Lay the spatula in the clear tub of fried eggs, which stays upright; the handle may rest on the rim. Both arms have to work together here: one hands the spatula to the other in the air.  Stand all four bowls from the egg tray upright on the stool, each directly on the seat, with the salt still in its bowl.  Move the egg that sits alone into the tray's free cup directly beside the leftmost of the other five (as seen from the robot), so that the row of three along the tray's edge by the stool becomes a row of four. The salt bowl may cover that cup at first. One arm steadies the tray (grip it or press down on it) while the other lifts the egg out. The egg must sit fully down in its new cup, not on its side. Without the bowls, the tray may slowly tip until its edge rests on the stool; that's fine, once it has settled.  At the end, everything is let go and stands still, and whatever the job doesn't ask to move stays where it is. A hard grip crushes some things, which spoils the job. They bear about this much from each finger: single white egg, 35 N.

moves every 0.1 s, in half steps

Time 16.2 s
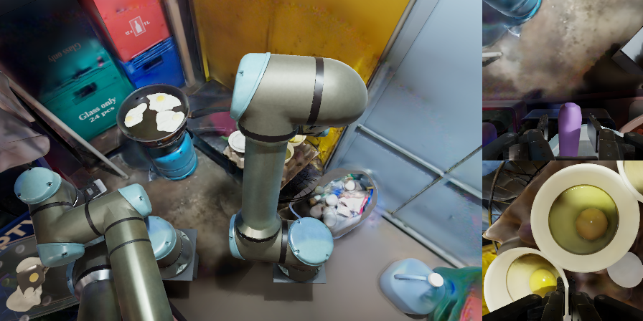C561 R538743411525597504403525497006 L384705312489599509565514425048

R500498502500500500495
hold
R500480502 L502480498
R500462500 L505462497
R489436516 L512428500500502500500
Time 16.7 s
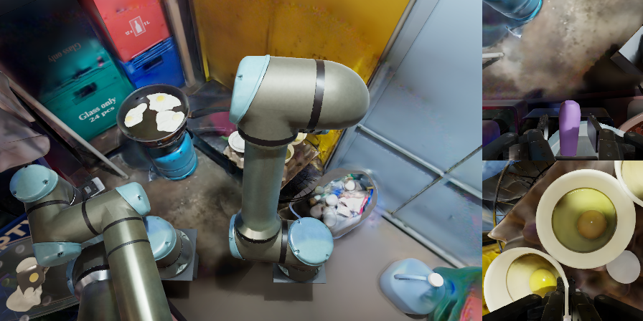C561 R538739411525597504403525497006 L384701312489599509565514425048

R478426531 L517412505500504498500
R453444571500500502495 L528396523497530493500
R434474598 L536396535494552487500
R416500619497500504495 L549404553491572484500
R412506616 L556414561491572482500
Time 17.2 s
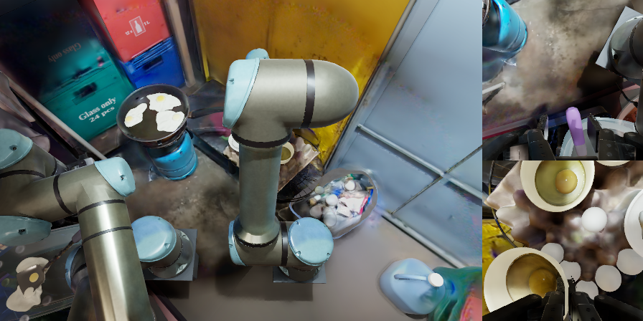C561 R525730429524597504403524497006 L392679319499600508538508408048

R407506611495500503495 L554442560496574489490
R399506608 L547462553501574496490
R391506598 L543486544506576501480
R386506593498500502495 L543490544508576503489
R379506584 L543500544509576504479
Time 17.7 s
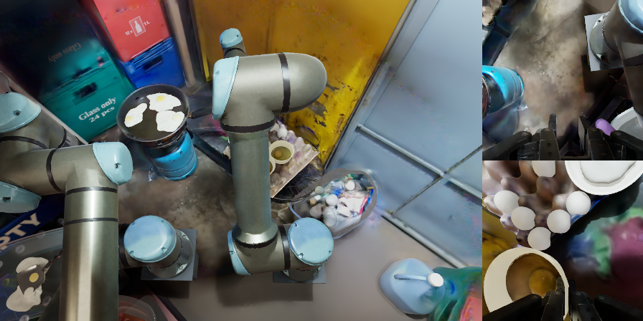C561 R502731453522597502403522497006 L403672330505600508480509402027

R376506579 L545506547509574504489
R375512577498500502495 L548518547508574503479
R378514580 L552524548508574503489
R380520582497500504495 L551532544508576503483
R380524582 L548534539508576503494
